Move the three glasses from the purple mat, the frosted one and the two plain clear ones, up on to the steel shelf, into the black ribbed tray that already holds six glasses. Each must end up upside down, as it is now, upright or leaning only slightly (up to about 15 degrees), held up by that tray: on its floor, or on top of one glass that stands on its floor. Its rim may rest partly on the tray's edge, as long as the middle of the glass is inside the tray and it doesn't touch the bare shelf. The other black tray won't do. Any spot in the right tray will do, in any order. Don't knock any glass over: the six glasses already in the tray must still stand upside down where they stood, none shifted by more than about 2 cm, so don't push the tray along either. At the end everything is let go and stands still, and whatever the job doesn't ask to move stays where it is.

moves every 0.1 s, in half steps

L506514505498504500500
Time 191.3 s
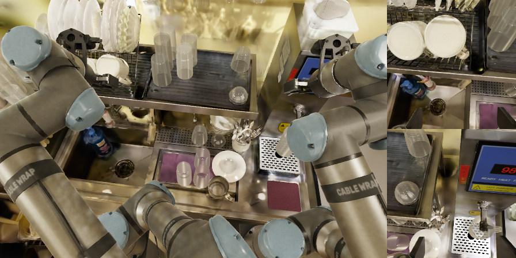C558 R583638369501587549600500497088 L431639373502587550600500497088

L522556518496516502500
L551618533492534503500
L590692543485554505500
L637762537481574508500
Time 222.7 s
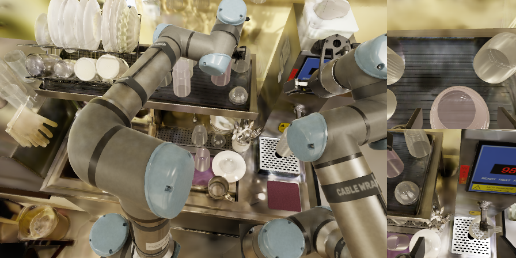C558 R583638369501587549600500497088 L531662430506591542599500487088

L498450500
L498448500
L498450500
L498462500
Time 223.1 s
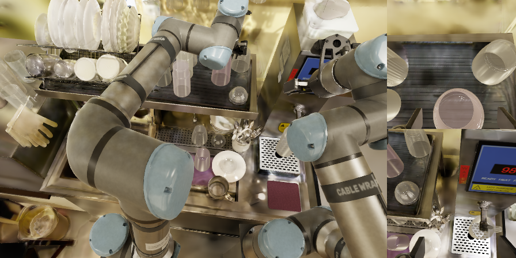C558 R583638369501587549600500497088 L531657430506591542599500487088

L498472500
L498482500
L498490500
L498492500
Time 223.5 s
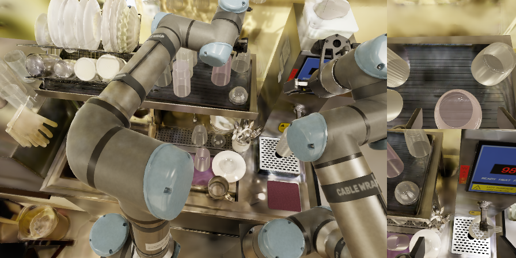C558 R583638369501587549600500497088 L531655430506591542599500487088

L498494500
L498496500
hold
hold
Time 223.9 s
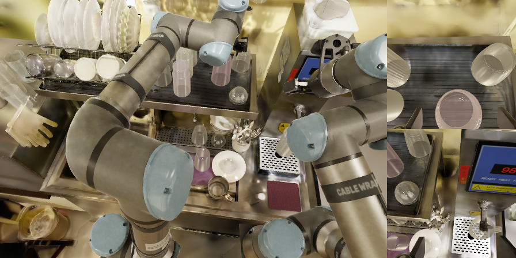C558 R583638369501587549600500497088 L531654430506591542599500487088

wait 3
L501502488
L498504456
L495506407
L490514352
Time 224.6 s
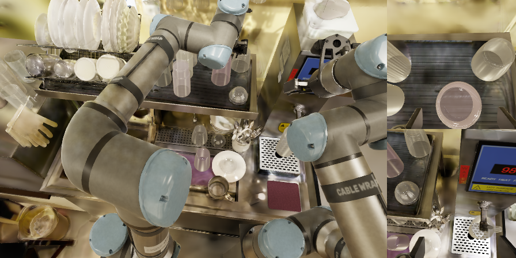C558 R583638369501587549600500497088 L530654426506590542599500487088

L481524299
L469540258
L473538302
L464552288
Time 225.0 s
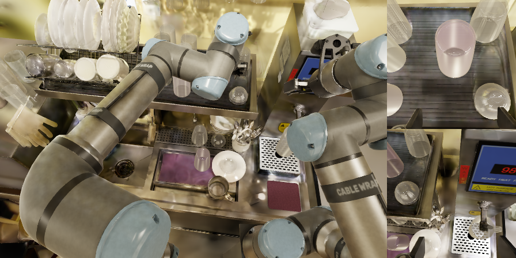C558 R583638369501587549600500497088 L527657401506590542599500487088

L455568283
L444584270
L439592275
L441592301
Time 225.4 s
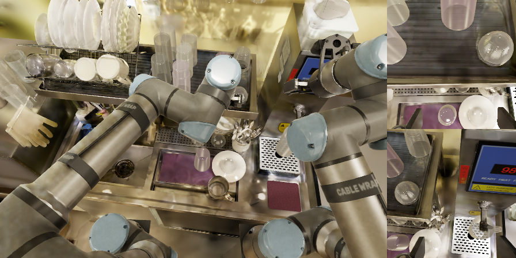C558 R583638369501587549600500497088 L522664378506590542599500487088

L452576349
L467554400
L481532442
L491518471
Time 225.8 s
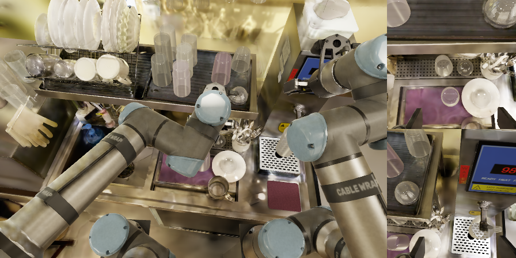C558 R583638369501587549600500497088 L517673360506590542599500487088

L497510486
L499506494
L500504496
hold
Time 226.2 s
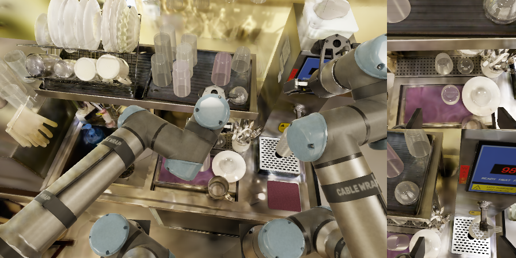C558 R583638369501587549600500497088 L516674359506590542599500487088

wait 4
L501506506
L505526515
L511558527
L514596540
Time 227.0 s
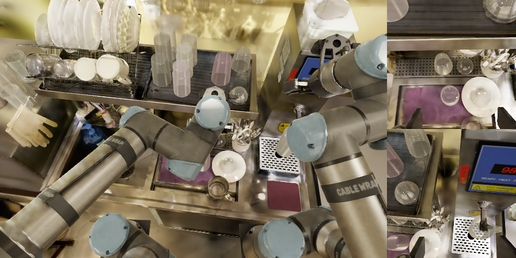C558 R583638369501587549600500497088 L517676359506590542599500487088

L515634550
L513666551
L508692547
L499708536
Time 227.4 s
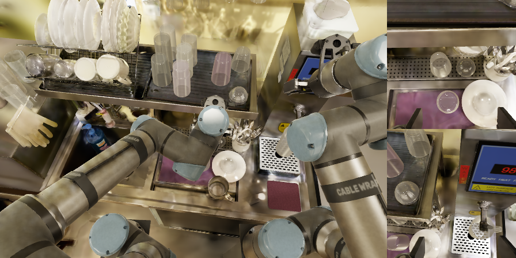C558 R583638369501587549600500497088 L519695366506590542599500487088

L490712521
L479708506
L473694491
L466674479
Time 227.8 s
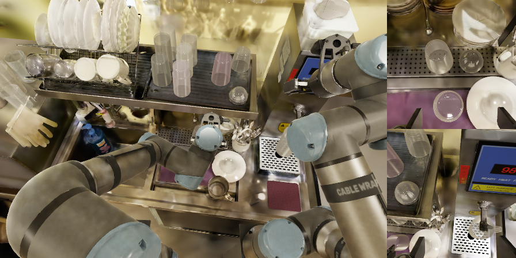C558 R583638369501587549600500497088 L518717368506590542599500487088

L465648470
L469618469
L474584473
L484554482
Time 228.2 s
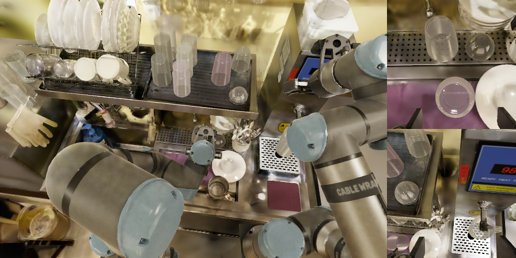C558 R583638369501587549600500497088 L514735365506590542599500487088

L489530489
L494516495
L496508498
L498504500
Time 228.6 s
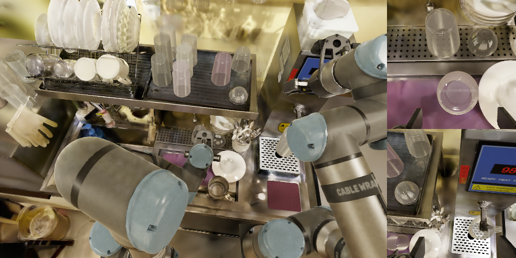C558 R583638369501587549600500497088 L513738364506590542599500487088

hold
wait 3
L499512506498502500500
L499522510
L498532516
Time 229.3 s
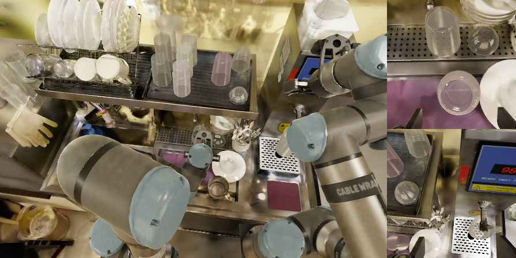C558 R583638369501587549600500497088 L512740364506591542599500486088

L498530518
L500534520
L502536520
L504538520
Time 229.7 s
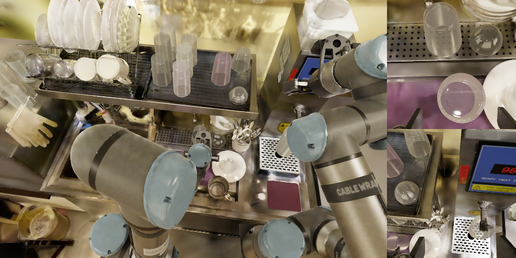C558 R583638369501587549600500497088 L512744366506591541599500486088

L504540520
L504542520
L504542522
L504538518
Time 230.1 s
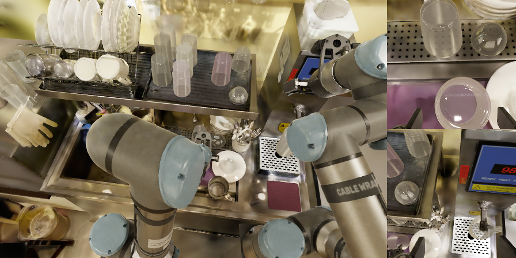C558 R583638369501587549600500497088 L513749368506591541599500486088

L502532516
L503524512500500502460
L501516508500500502460
L501508506500500502460
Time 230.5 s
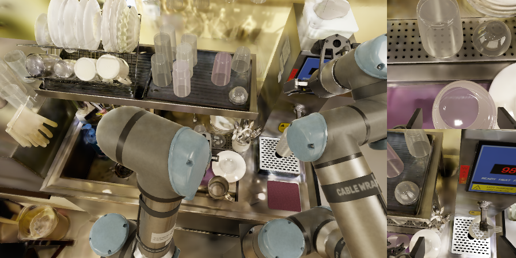C558 R583638369501587549600500497088 L513752370506591541599500486081

L502502504
L502498502500500500460
L502498500500500500460
L500486498500500500460
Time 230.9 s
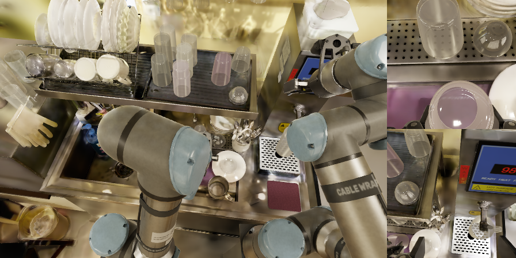C558 R583638369501587549600500497088 L513752370506591541599500486068

L501474494500500500460
L501462492
L499460490
L499456490
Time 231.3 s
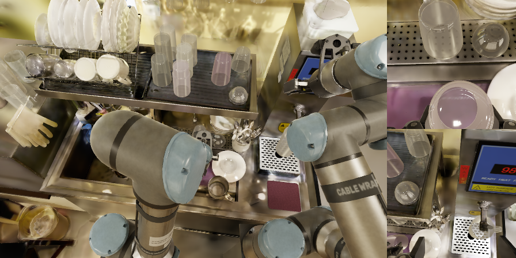C558 R583638369501587549600500497088 L513750370505591541599500486068

L499454488
L499452488
L499454490
L499454488
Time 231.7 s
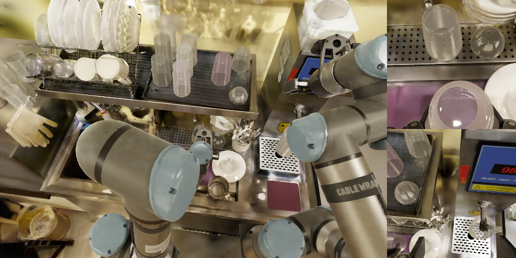C558 R583638369501587549600500497088 L513744368505591541599500486068

L499454488
L499452488
L499454488
L499454488
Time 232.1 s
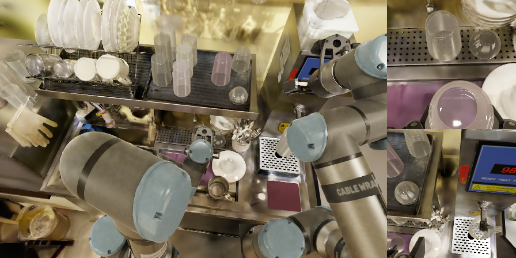C558 R583638369501587549600500497088 L512739367505591541599500486068

L499454490
L499452490
L499454490
L501464494
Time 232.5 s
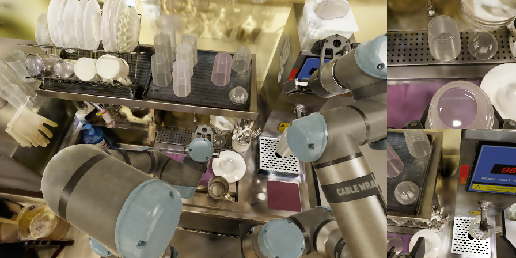C558 R583638369501587549600500497088 L512734365505591541599501486068

L500474496
L502484498
L502490500
L502494500
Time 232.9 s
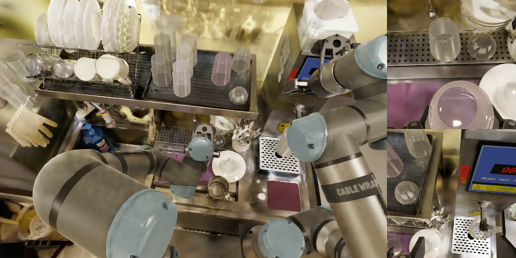C558 R583638369501587549600500497088 L512732365505591541599501486068

L502494500
L500496500
hold
hold
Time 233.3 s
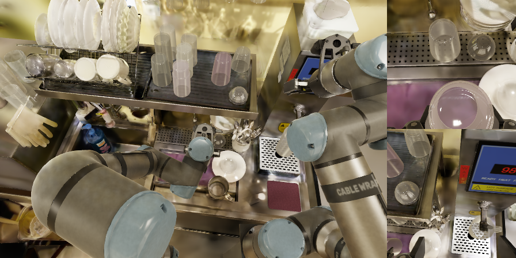C558 R583638369501587549600500497088 L512731365506591541599500486068

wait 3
L502496502
L503482510
L508456521
L511424531
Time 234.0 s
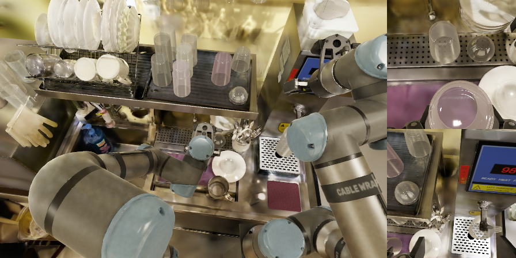C558 R583638369501587549600500497088 L512730365506591541599500486068

L512390539
L512356541
L509326537
L501298526
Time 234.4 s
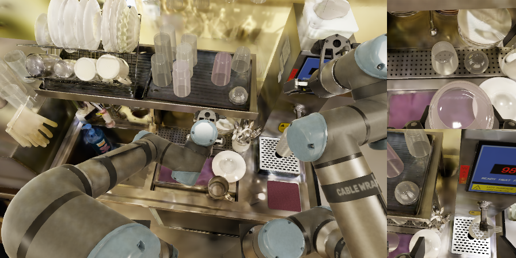C558 R583638369501587549600500497088 L514713371505591541599500486068

L493278509
L483266490
L475264471
L466270453
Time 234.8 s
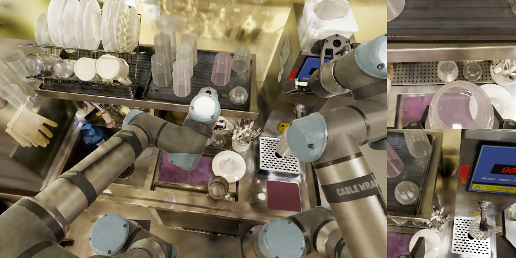C558 R583638369501587549600500497088 L513690371505591541599500486068

L462288440
L460312434502500498490
L464346436
L471388447
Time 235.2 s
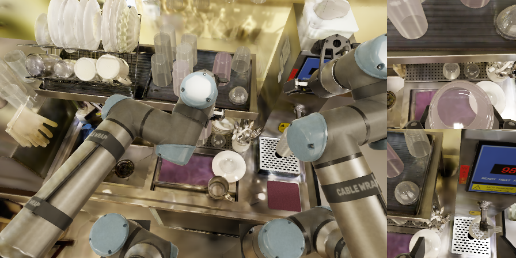C558 R583638369501587549600500497088 L508663364506591542599500486068

L479428464
L488458479
L493478489
L496488496
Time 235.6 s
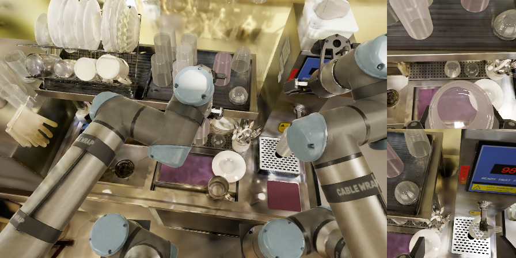C558 R583638369501587549600500497088 L507657360506591542599500486068

L498494498
hold
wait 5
L505498513500498500490
L512492547500492500490
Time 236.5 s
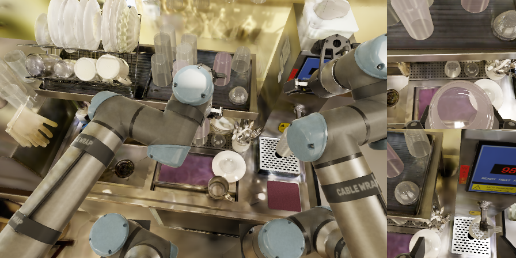C558 R583638369501587549600500497088 L506656360506591542599500486068

L525486599498484500490
L537484654500476500490
L547490703500468500490
L554502734500464500490
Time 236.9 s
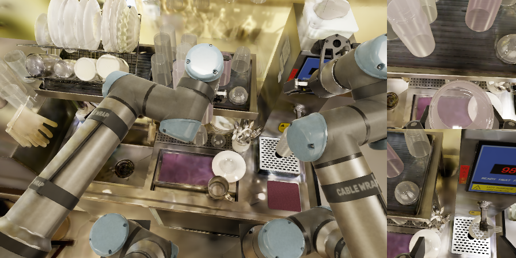C558 R583638369501587549600500497088 L510654376503591542600500495068

L553518742500462500490
L549530724500466500490
L537532678500474500490
L525528621500482500490
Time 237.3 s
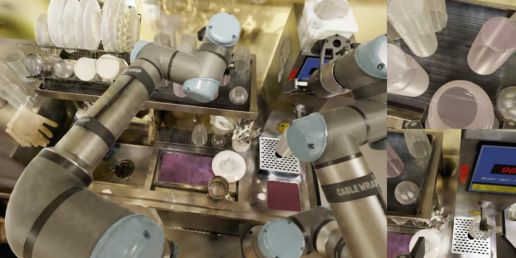C558 R583638369501587549600500497088 L516656403497591542600500509068

L513520572500490502490
L507512537
L504506518
L501504508
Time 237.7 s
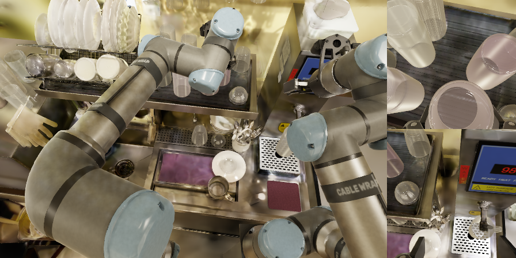C558 R583638369501587549600500497088 L517658409495591542599500512068

L502502504
hold
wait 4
L500512498
L500524498
